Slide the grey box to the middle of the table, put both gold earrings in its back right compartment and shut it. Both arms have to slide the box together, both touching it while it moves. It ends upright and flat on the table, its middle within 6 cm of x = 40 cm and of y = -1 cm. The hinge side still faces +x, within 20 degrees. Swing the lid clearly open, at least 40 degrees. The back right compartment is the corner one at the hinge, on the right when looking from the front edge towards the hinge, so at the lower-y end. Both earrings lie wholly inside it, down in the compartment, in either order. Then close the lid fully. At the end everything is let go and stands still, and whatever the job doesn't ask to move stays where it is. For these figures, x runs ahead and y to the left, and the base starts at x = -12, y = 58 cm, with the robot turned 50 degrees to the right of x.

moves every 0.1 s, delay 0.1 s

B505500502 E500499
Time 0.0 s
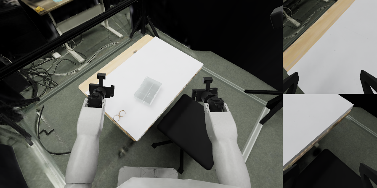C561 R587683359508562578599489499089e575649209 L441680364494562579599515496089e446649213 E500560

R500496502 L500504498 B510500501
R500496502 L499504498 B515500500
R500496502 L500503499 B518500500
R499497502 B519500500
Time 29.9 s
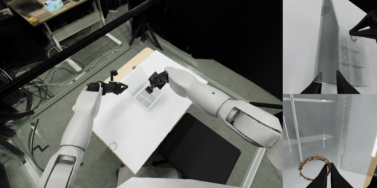C561 R514700377464589530432454557005e590619275 L474691366574553541567448446021e432643237 E500560

R493514502
R496516500
R498515501
R497515502
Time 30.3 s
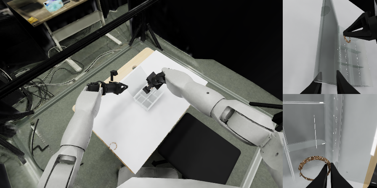C561 R511705379464588531434452558005e585620276 L474691366574553541567448446021e432643237 E500560

R498514502
R497513500
R498509498
R500506498
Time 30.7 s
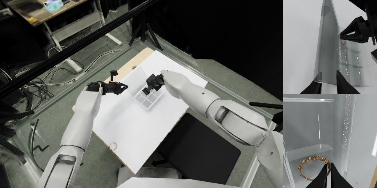C561 R510709379464588531434453558005e582620276 L474691366574553541567448446021e432643237 E500560

R502504499500500499514
R504503498500500499505
R503502498500500500506
R504501498
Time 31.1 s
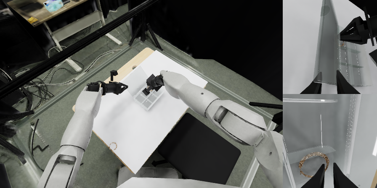C561 R510710379465588531433453558012e582620276 L474691366574553541567448446021e432643237 E500560

R504491497
R504482495
R503469494499500500506
R505460496499501499506
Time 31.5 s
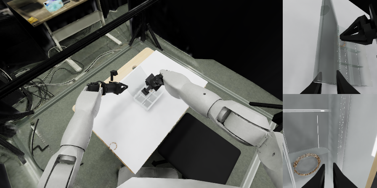C561 R509703377464589530432454557014e586620275 L474691366574553541567448446021e432643237 E500560

R496470486499501498505
R488484475
R485492470498501498500
R483501464497501498500
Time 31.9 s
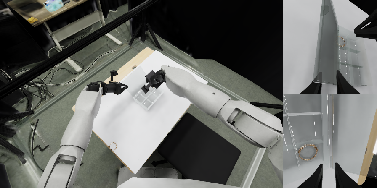C561 R508693371468590530432456559018e592620273 L474691366574553541567448446021e432643237 E500560

R481504463497500498500
R482504463
R489503476
R489502476498501499500
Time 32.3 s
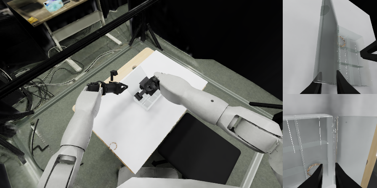C561 R498693358468591527432458560018e592623270 L474691366574553541567448446021e432643237 E500560

R487503472498502497500
R482501467498500498500
R487503474
R488503475498500499500
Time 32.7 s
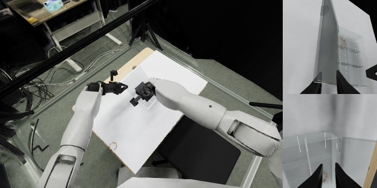C561 R493694349471592525431462561018e592625267 L474691366574553541567448446021e432643237 E500560

R486502472498501498500
R481501466498501498500
R484501474
R485502473498500499500
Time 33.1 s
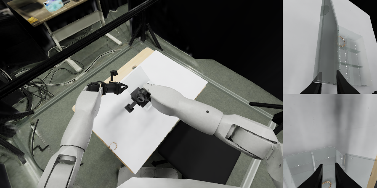C561 R487694339474593524431464563018e590627265 L474691366574553541567448446021e432643237 E500560

R486502472498501498500
R482501467498500498500
R488502476
R485501474498500499500e491509490
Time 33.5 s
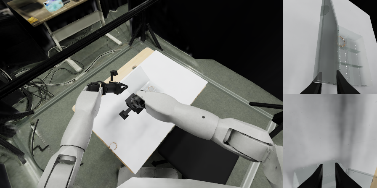C561 R482694329477595522430468564018e587629263 L474691366574553541567448446021e432643237 E500560

R484501471e489509489
R480501465498501499500
R485502473
R486501475498500499500
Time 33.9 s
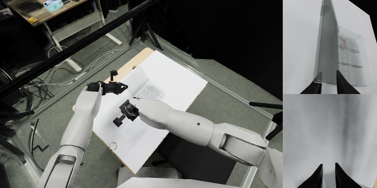C561 R475694318478595520430470565018e584632260 L474691366574553541567448446021e432643237 E500560

R485500473498501498500
R481500466497500498500
R487501476
R484500474498500499500
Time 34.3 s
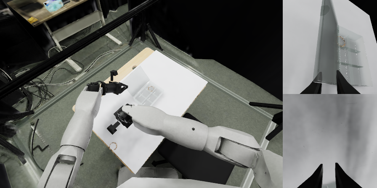C561 R469694309481596518430473566018e580634258 L474691366574553541567448446021e432643237 E500560

R485501472
R481500467498501498500
R486501474
R484499474
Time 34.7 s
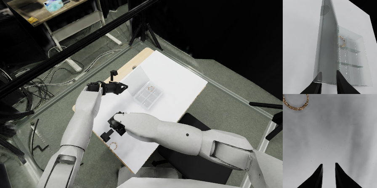C561 R463695299484597516429477567018e575635257 L474691366574553541567448446021e432643237 E500560

R484500473499501499500
R482501466498500498500
R488503475497500499500
R487508479498500499500
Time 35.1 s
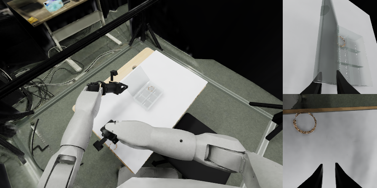C561 R456694289485598515429479567018e570637254 L474691366574553541567448446021e432643237 E500560

R490514481498501498500
R491517481498501498500
R494512484
R497512491
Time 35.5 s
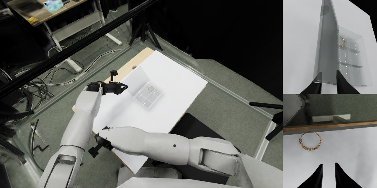C561 R453699283486598513430481568018e566639252 L474691366574553541567448446021e432643237 E500560

R500514498
R502515500499501498500e496504490
R502513498e496504491
R500510496
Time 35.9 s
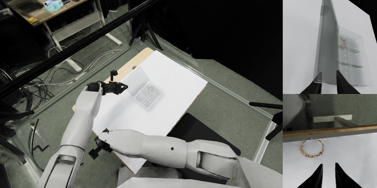C561 R453703284488598514430482569018e564640249 L474691366574553541567448446021e432643237 E500560

R499508497
R501509498
R501510498
R501508497
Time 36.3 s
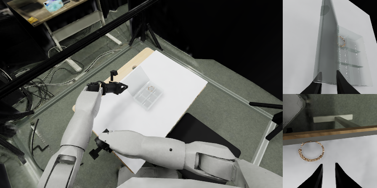C561 R453706284488598514430482569018e563640248 L474691366574553541567448446021e432643237 E500560

R500505497
R500503497
R500502498
R501502498
R501502498
R501502498
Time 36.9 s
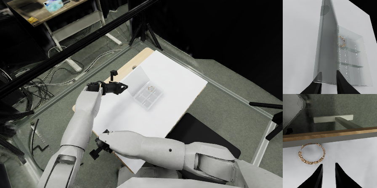C561 R453707283488598513430482569018e563641247 L474691366574553541567448446021e432643237 E500560

hold
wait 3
R501505500500506500500
R501510500500513500500
R502514497499513500500
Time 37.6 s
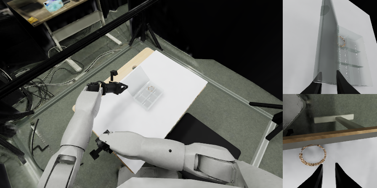C561 R454709283489598514436482575018e562641246 L474691366574553541567448446021e432643237 E500560

R499512496499508500500
R499508497500505500500
R499504500500503500500e494505485
R499503501e495505485
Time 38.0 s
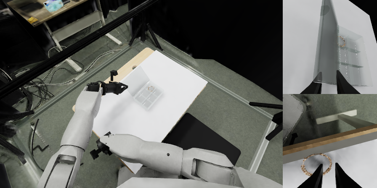C561 R454713283490598515443482580018e561643241 L474691366574553541567448446021e432643237 E500560

R499506496
R499506495
R499505499
R499505500
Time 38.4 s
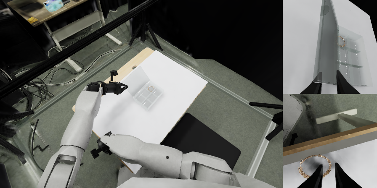C561 R454715283490599514443483580018e559644238 L474691366574553541567448446021e432643237 E500560

R499504500e497502493
R499504500e497502493
R499504498
R499504500
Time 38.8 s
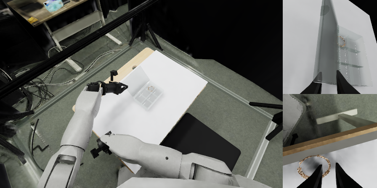C561 R454715283490599514443483581019e559644237 L474691366574553541567448446021e432643237 E500560

R500504500
R500504499
R500504500
R500504500
R500504500
R500504500
R500504500
R500504500
R500504499
R499502499501500500490
R499500500501500500490
R499501500501500500491
hold
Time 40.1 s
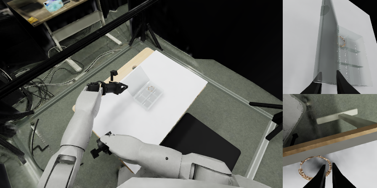C561 R453715283490599514443483580008e558644236 L474691366574553541567448446021e432643237 E500560

R500501500501500500492
R500501500501500500492e499501494
R500501499500500500493e499501494
R500502497
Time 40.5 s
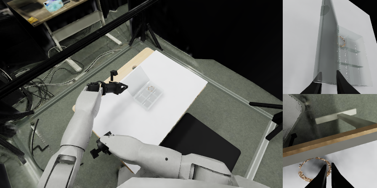C561 R453715282490598515443482580007e558645236 L474691366574553541567448446021e432643237 E500560

hold
R501498501
R501495501
R500487501
R499480500
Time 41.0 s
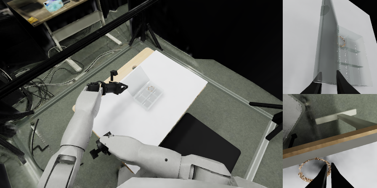C561 R453714281491599513443484580006e558645236 L474691366574553541567448446021e432643237 E500560

R497465502
R499455506502499501494e506499505
R506456519504498503494e512498507
R511462528504498504494
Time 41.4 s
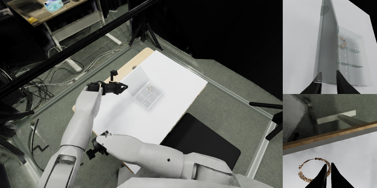C561 R452699283488598515442481579006e561644238 L474691366574553541567448446021e432643237 E500560

R520480532503498502494
R523492539503499501494
R522497539503499502494
R520498534502498502494
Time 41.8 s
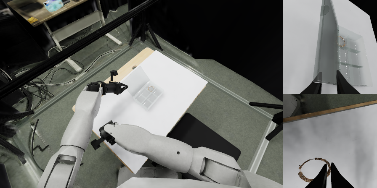C561 R460694295485597517440477577006e567643242 L474691366574553541567448446021e432643237 E500560

R520498534503498502494
R520497536503499502494
R521498536503499501494
R521499536503498501494
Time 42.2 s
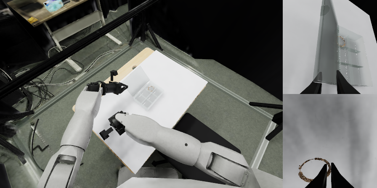C561 R467694307482596520439473574006e573641246 L474691366574553541567448446021e432643237 E500560

R520498536502498502494
R521498536502499502494
R521498537503499501494
R520498536503498501494
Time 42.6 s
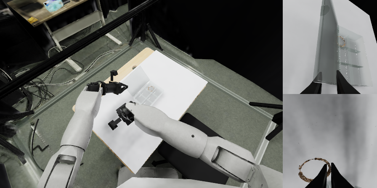C561 R475694320479595521437470572006e578639250 L474691366574553541567448446021e432643237 E500560

R520498536503498502494
R520497536503499502494
R521498536503499501494
R521498535502498501494
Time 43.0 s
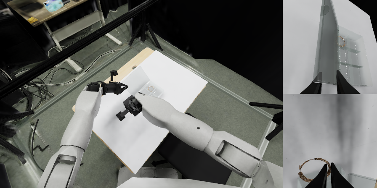C561 R483695332476594524436466569006e582636253 L474691366574553541567448446021e432643237 E500560

R520497536502498502494
R521497537503499502494
R521497537503499501494
R521498535503498501494
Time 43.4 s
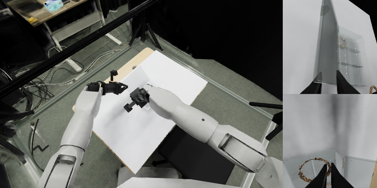C561 R491695345473593525435463566006e584633258 L474691366574553541567448446021e432643237 E500560

R520497536503498502494
R521496536503499502494
R521497536502499501494
R520496536502498502494
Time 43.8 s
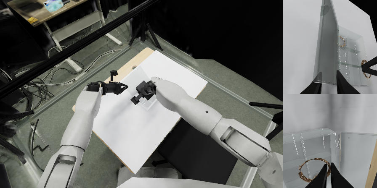C561 R499695358470591527434459563006e586630262 L474691366574553541567448446021e432643237 E500560

R519496536503498502494
R518496533503499501494
R515497527502499501494
R511497522
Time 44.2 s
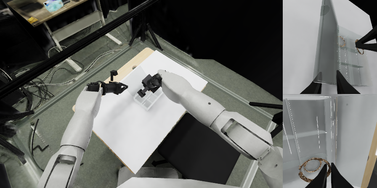C561 R506695369467590529433456560006e587627267 L474691366574553541567448446021e432643237 E500560

R506497514
R504500510501500501494
R503503509502499501494
R504505508
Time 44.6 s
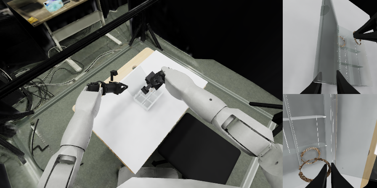C561 R510697374466589530434455560006e586625269 L474691366574553541567448446021e432643237 E500560

R504503508
R501501508501499501494
R500501507
R501502507
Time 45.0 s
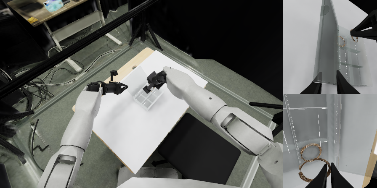C561 R512699376465589530434454560006e586625270 L474691366574553541567448446021e432643237 E500560

R501502506501499500494
R499499504
R498497502
R498497502
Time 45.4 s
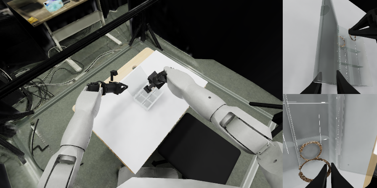C561 R513700377465589530434454559006e585624270 L474691366574553541567448446021e432643237 E500560

R498497502
R497497501
R498498501
R499498501
hold
